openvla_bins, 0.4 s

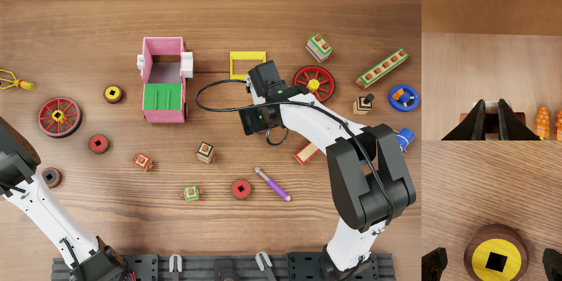R 130 -56 936, -7 6 100, 95 -28 9, 76. L -643 -123 888, -71 20 67, 3 -95 32, 12. Camera 905, -1 -32 -95

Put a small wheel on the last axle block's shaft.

127 129 136 128 128 128 212 128 129 129 127 128 128 0
